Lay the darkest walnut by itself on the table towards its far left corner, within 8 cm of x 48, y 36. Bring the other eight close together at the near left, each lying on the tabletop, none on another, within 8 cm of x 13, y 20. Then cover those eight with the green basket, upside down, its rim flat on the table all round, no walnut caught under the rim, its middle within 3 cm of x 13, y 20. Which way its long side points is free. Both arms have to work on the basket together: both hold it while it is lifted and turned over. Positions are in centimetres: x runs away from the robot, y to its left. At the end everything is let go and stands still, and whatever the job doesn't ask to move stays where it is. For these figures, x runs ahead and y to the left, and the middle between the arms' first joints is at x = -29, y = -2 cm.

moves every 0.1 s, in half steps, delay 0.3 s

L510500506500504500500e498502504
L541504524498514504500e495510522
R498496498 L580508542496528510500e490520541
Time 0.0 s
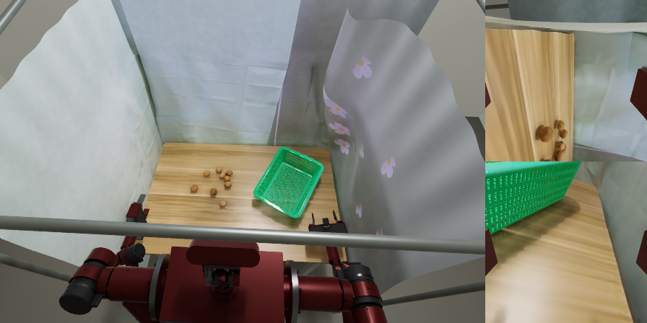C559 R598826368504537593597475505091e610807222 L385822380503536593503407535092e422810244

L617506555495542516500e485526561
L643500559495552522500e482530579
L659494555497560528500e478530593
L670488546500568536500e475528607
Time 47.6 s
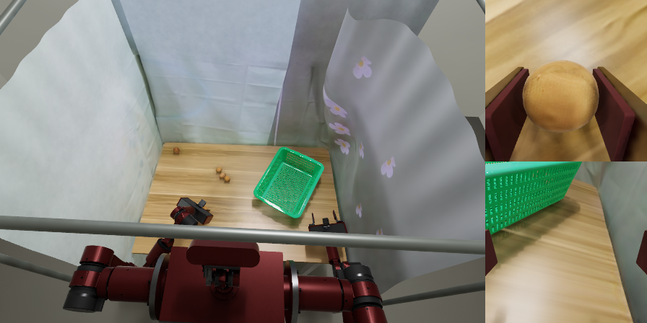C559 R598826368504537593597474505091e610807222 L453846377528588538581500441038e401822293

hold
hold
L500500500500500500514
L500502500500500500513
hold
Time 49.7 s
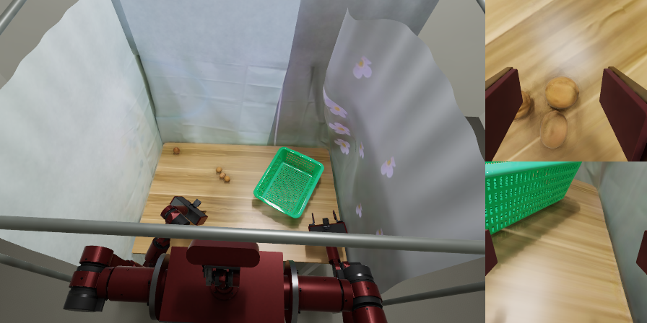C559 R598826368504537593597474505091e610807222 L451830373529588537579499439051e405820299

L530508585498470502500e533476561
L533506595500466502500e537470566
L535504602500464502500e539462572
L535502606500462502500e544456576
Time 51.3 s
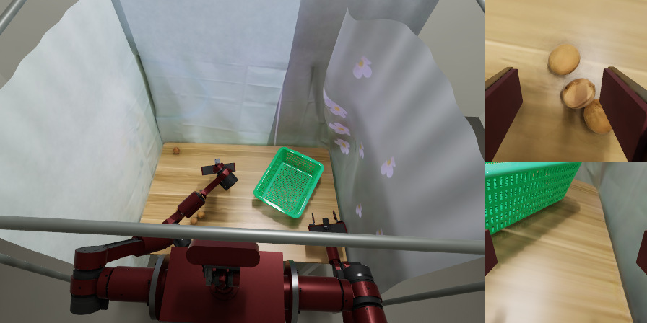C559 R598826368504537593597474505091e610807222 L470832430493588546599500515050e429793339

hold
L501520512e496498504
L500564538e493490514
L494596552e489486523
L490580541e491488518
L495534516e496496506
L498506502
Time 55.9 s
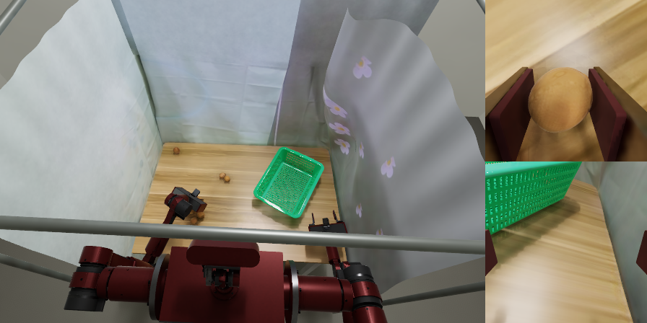C559 R598826368504537593597474505091e610807222 L446845391528588538582499442033e403820301

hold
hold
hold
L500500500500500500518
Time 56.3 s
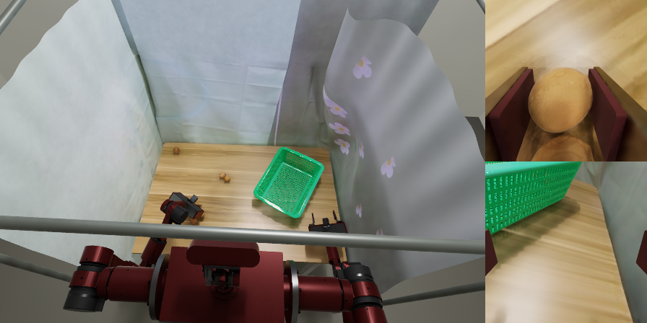C559 R598826368504537593597474505091e610807222 L444848387530588537579499439033e399822295

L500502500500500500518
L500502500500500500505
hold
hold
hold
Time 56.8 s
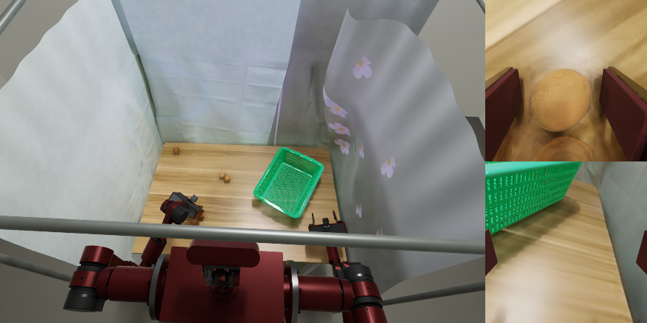C559 R598826368504537593597474505091e610807222 L444848387530588537579499439050e400821296

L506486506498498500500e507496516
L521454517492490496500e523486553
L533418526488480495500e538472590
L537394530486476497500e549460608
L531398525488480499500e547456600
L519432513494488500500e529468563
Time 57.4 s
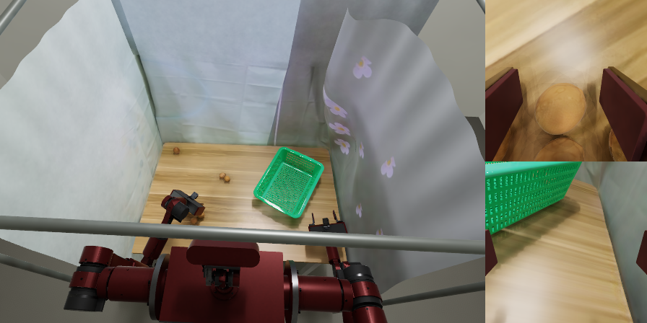C559 R598826368504537593597474505091e610807222 L446842389529589535583496444050e402819302

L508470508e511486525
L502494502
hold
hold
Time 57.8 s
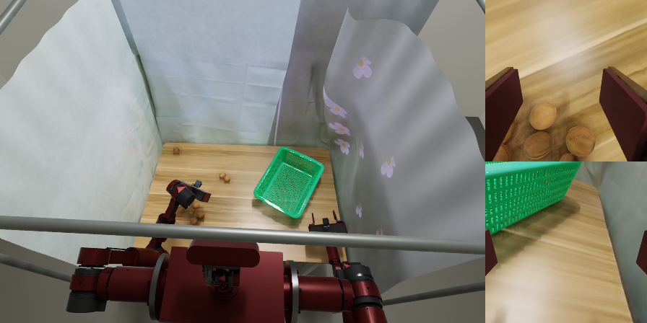C559 R598826368504537593597474505091e610807222 L451825393526591532589491455050e410813319

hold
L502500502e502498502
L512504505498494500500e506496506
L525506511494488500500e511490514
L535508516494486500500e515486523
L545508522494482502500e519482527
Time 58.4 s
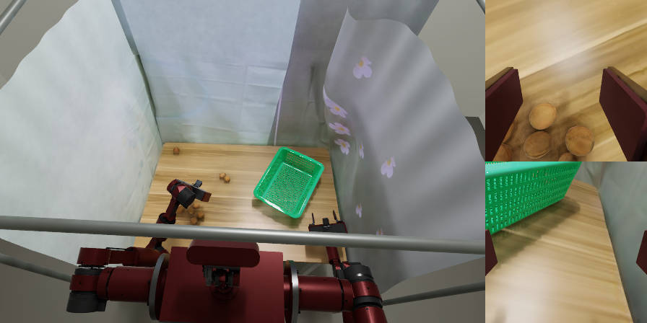C559 R598826368504537593597474505091e610807222 L452825393525591532589491456050e411812320

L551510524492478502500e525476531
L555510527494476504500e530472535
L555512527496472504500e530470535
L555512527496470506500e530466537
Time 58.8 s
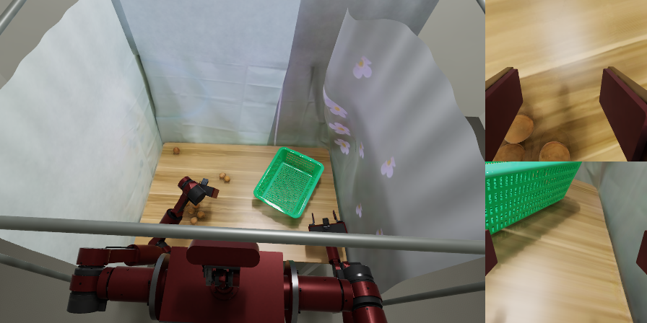C559 R598826368504537593597474505091e610807222 L460827396520593529594489469050e414809324

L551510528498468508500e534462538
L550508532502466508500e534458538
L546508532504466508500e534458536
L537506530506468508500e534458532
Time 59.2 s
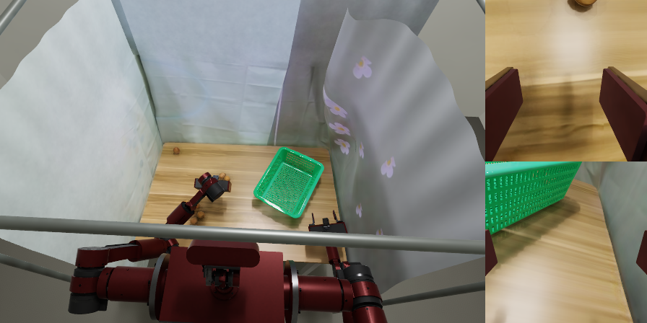C559 R598826368504537593597474505091e610807222 L472831402510595529599492492050e420802332

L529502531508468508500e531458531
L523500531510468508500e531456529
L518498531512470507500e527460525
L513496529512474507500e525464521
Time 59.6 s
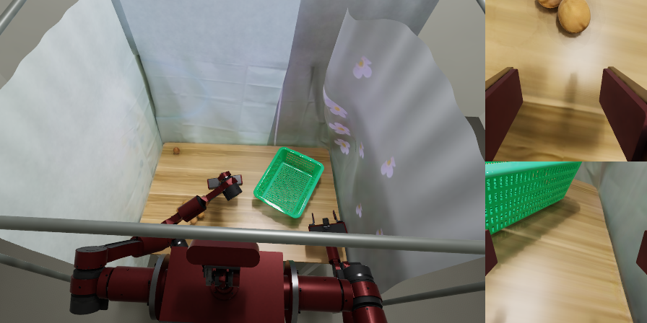C559 R598826368504537593597474505091e610807222 L481833408496594532598498518050e427793339

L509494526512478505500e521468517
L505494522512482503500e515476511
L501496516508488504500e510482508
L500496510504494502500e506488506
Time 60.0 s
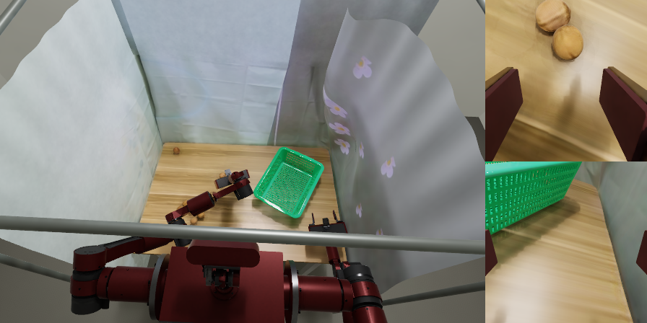C559 R598826368504537593597474505091e610807222 L484833414483591538592500539050e433785344

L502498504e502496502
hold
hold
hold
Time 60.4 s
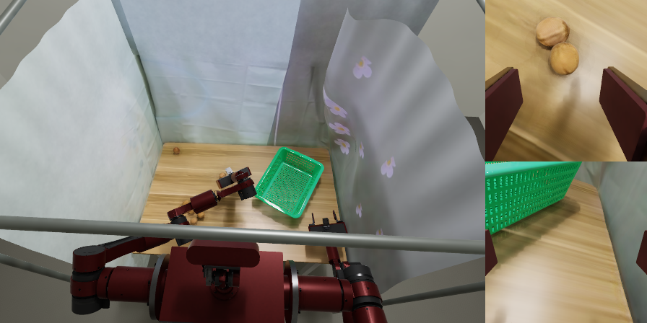C559 R598826368504537593597474505091e610807222 L484833417479589541589500546050e435782346

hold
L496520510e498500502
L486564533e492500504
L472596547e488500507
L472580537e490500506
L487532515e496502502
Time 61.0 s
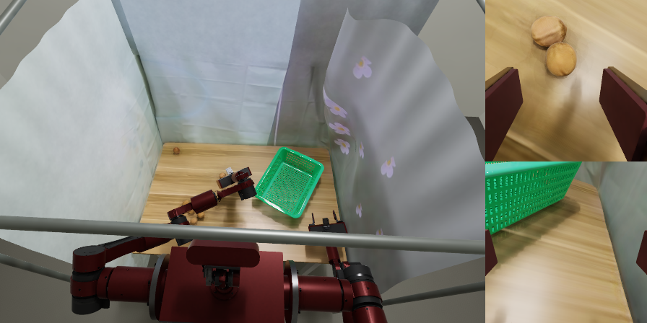C559 R598826368504537593597474505091e610807222 L484836419479589541589500546050e435782346

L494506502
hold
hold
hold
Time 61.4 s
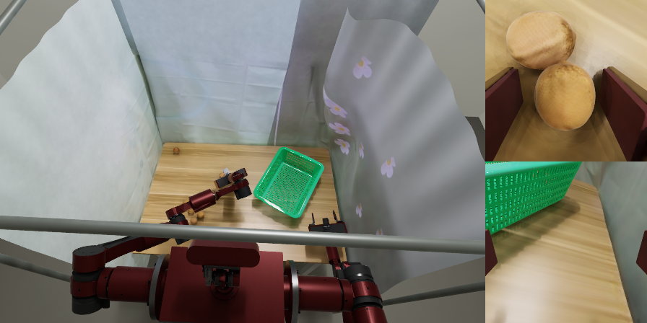C559 R598826368504537593597474505091e610807222 L480849425479588541589500546050e434782347

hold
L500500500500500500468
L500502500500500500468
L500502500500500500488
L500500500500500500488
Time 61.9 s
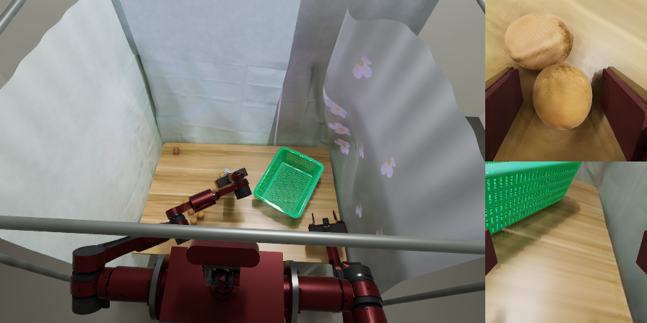C559 R598826368504537593597474505091e610807222 L480849425479588542589499546040e434782347

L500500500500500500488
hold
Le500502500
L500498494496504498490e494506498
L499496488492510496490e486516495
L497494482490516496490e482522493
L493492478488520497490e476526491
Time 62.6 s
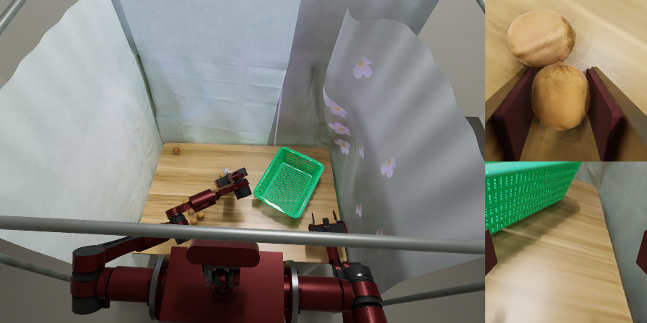C559 R598826368504537593597474505091e610807222 L481848425479589542589499546030e433782347

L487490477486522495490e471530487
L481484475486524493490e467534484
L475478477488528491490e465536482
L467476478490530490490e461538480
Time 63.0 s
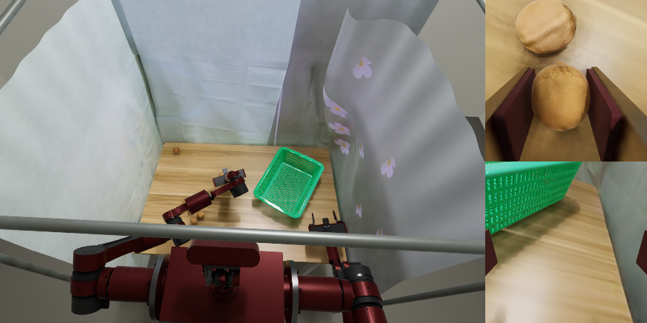C559 R598826368504537593597474505091e610807222 L480846421487592537594500533030e429787345

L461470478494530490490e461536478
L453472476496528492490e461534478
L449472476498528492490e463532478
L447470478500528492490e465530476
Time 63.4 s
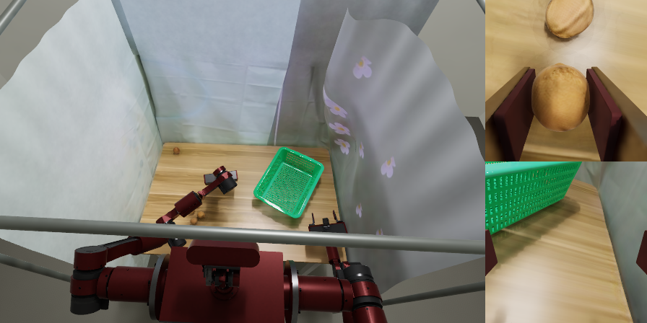C559 R598826368504537593597474505091e610807222 L474841416501595530599496511030e421794341

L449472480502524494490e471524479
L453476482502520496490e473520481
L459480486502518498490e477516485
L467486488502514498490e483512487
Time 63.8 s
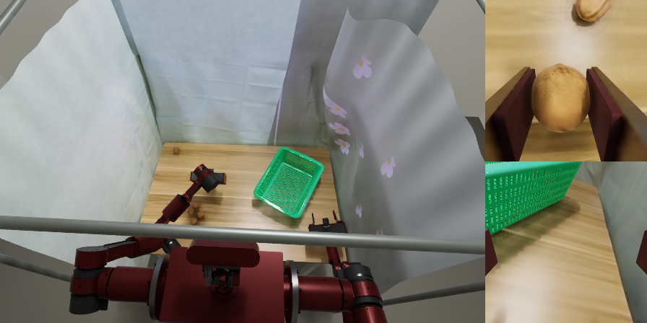C559 R598826368504537593597474505091e610807222 L463834412512595528599490489030e414801336

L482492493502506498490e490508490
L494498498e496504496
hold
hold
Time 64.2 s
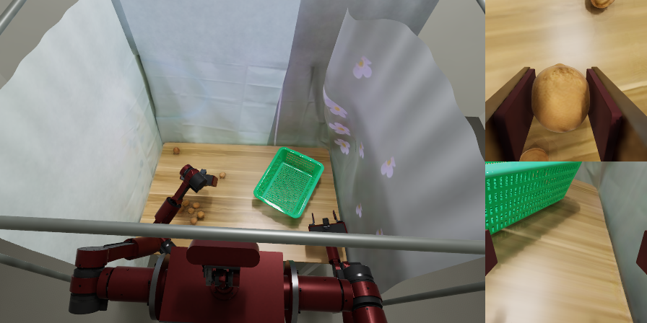C559 R598826368504537593597474505091e610807222 L455830409517594528597489478030e410804333

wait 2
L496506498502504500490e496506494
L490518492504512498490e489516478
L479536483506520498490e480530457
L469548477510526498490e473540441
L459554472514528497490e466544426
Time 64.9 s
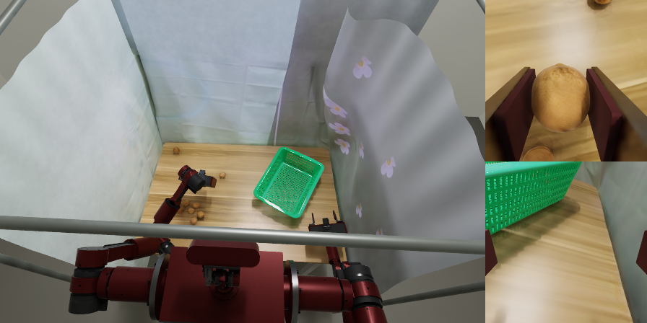C559 R598826368504537593597474505091e610807222 L454831408519594528596489474030e408806331

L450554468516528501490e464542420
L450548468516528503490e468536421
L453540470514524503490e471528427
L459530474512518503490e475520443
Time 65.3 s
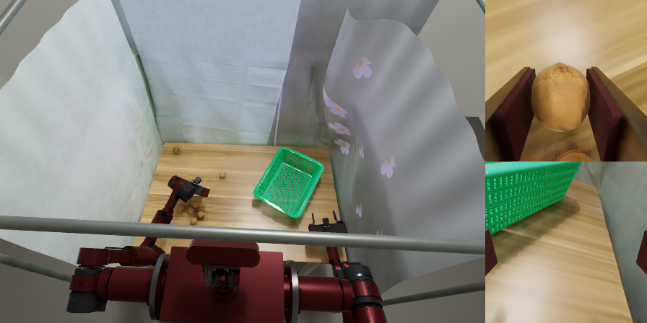C559 R598826368504537593597474505091e610807222 L447840403527591532588491454030e402814319

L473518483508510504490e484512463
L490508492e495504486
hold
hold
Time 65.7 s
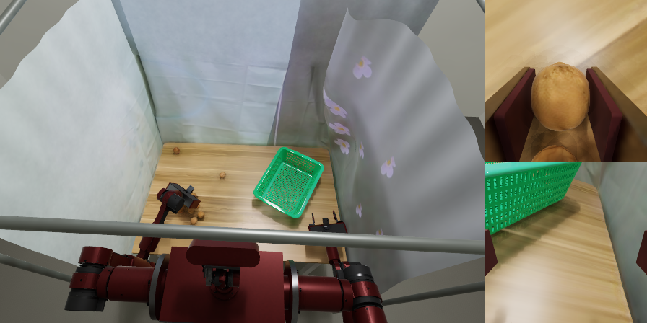C559 R598826368504537593597474505091e610807222 L438847398530588537580498440030e397819305

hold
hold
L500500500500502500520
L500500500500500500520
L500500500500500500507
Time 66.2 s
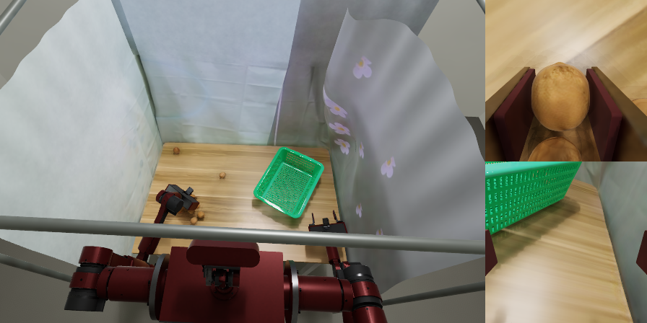C559 R598826368504537593597474505091e610807222 L437848397530588537579499439030e396820303

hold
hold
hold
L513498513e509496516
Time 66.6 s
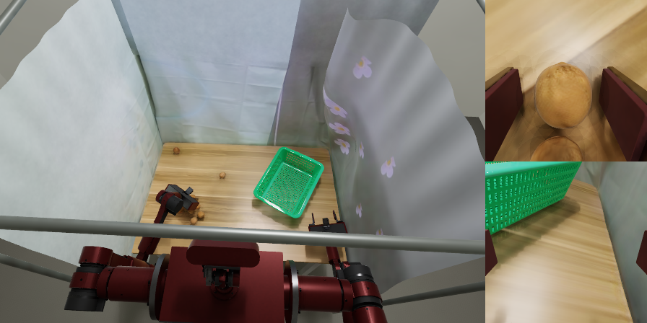C559 R598826368504537593597474505091e610807222 L437848397529588537579500439050e396820304

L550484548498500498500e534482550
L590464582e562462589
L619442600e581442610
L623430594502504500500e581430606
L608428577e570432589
